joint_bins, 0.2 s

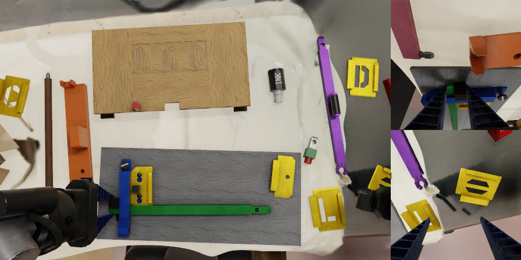R joints -7 -82 25 -120 -67 71 -41, 225 -380 65, 4 -3 -100, -19 -98 2, 89. L joints -8 54 -34 -121 55 70 -45, 215 161 6, 0 -30 -95, 100 1 0, 33. Camera 304 1 749, 10 -3 -100, 0 -100 3

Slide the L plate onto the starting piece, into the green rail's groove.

120 134 136 114 137 140 129 220 128 128 128 128 128 128 128 0
